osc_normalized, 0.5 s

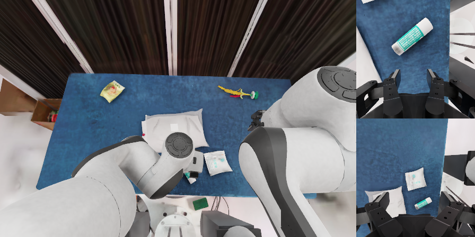R 323 -243 313, -2 -1 -100, -100 -1 2, 85. L 285 -4 80, -5 6 -100, -99 14 6, 44. Camera 193 -12 860, 36 -2 -93, -1 -100 1

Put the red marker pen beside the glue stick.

[0.000, 0.000, 0.000, 0.000, 0.000, 0.000, -1.00, 0.011, 0.352, -0.040, 0.053, 0.021, 0.565, -0.04]
